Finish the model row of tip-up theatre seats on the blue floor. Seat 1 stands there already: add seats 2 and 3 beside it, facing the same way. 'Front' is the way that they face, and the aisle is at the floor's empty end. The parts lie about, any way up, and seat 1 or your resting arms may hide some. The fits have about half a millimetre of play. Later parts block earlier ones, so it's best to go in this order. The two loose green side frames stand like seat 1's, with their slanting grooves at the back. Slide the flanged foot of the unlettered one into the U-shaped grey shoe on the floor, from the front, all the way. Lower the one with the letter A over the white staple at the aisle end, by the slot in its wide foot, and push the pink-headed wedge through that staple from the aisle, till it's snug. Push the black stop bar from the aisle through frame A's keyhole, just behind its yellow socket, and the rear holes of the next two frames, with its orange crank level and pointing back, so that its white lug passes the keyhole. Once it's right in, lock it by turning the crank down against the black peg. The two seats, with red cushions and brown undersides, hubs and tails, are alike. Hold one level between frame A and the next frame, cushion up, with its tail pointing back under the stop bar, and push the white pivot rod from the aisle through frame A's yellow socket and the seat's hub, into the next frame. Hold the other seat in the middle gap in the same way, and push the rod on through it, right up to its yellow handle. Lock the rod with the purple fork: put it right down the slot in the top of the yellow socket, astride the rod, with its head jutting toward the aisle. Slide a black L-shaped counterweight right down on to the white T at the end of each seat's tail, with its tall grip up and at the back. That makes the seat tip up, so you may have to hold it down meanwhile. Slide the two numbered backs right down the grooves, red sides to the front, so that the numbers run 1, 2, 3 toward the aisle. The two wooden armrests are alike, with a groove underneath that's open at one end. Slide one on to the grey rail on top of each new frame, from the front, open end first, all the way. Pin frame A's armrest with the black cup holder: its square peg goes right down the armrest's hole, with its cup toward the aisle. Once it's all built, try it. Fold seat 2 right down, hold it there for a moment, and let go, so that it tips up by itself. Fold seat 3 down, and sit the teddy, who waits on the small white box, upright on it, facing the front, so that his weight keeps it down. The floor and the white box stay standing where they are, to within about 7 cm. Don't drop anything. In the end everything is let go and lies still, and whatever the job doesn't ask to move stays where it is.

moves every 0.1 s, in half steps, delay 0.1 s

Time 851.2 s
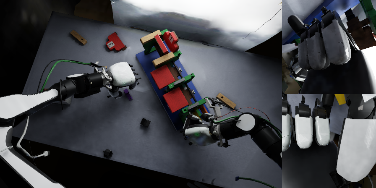C576 R556720282529593523584463541022 L485736315533576444586500551034

R483456480501504507500 L503536504500500500495
R492468467501510512500 L502522501500500500495
R523492460502522514500 L503508499500500500468
R542508459502530519500 L501502503500500500470
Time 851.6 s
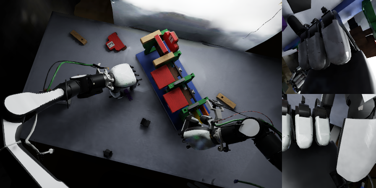C576 R553713278524595522588469537022 L486742316533576443586500550026

R571514471502534514500 L499502502500500500483
R590514488502534510500 L499500502500500500489
R569510497500524504500 L499500502500500500489
R571508510499522502496 L500500500500500500489
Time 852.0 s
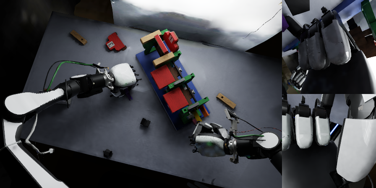C576 R562714273516597520596481519022 L485743316533576444586500551014

R569502520503522506500
R575506521503522506500
R579504521504522502500
R580502524504522502500
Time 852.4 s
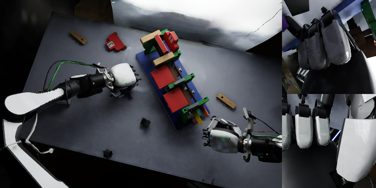C576 R575715277513597521599485504022 L485743317533576444586500551014

R571500523504518502500
R571500523504518502500
R570496525505520503500
R569498524506520501500
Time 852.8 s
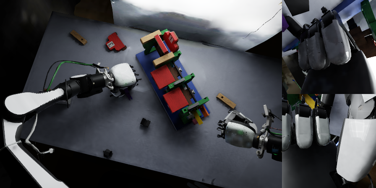C576 R589713282514596523599488489022 L485743317533576444586500551014

R569498522506520501500
R568498522506520501500
R562498519506516501500
R539500511503510499500
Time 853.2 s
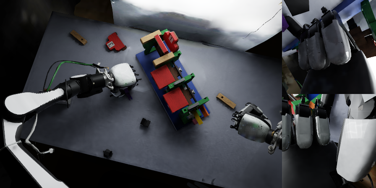C576 R603712287517595526596490474022 L485743317533576444586500551014

R529502508502508501500
R528498510504510502500
R529500508504508502500
R525500508503506499500
